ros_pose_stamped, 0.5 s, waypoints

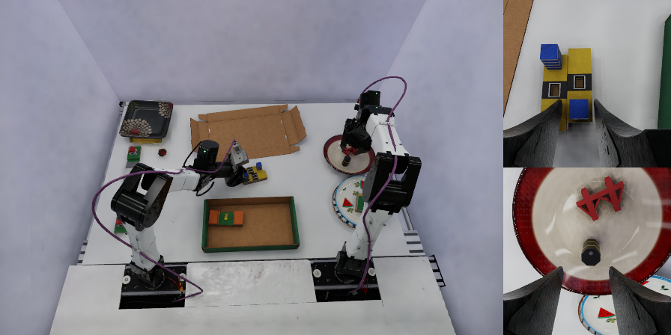R 418 -385 107, 34 -10 -94, -31 -95 -1, 47. L 352 5 48, 22 -89 -41, -97 -24 -1, 34. Camera -158 4 953, 51 -2 -86, -3 -100 1
right_pose: {position: {x: 0.4180, y: -0.3849, z: 0.1065}, orientation: {x: 0.971, y: -0.158, z: 0.176, w: 0.021}}
right_gripper: {position: 0.0474}
left_pose: {position: {x: 0.3519, y: 0.0047, z: 0.0484}, orientation: {x: 0.658, y: -0.520, z: 0.432, w: 0.332}}
left_gripper: {position: 0.0338}

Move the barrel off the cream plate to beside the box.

right_pose: {position: {x: 0.4143, y: -0.3842, z: 0.1043}, orientation: {x: 0.974, y: -0.152, z: 0.168, w: 0.023}}
right_gripper: {position: 0.0481}
left_pose: {position: {x: 0.3486, y: 0.0175, z: 0.0663}, orientation: {x: 0.665, y: -0.517, z: 0.425, w: 0.331}}
left_gripper: {position: 0.0335}
